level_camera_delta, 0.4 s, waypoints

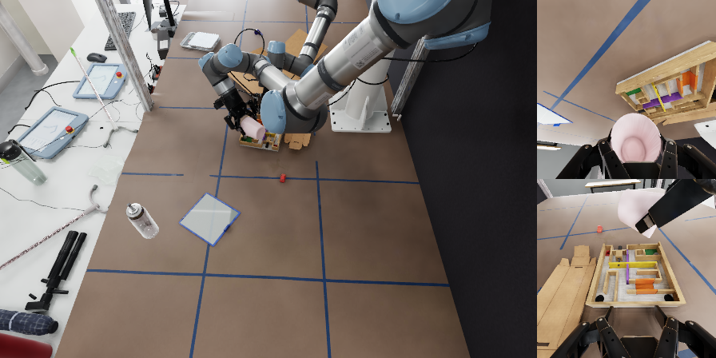R -8 1007 1050, -13 81 -58, -98 0 22, 79. L -78 923 893, 52 71 -48, 68 0 73, 75. Camera 1020, 0 82 57, 100 1 0

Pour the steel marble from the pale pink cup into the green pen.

R500501500500501500501 L490506494502499507460
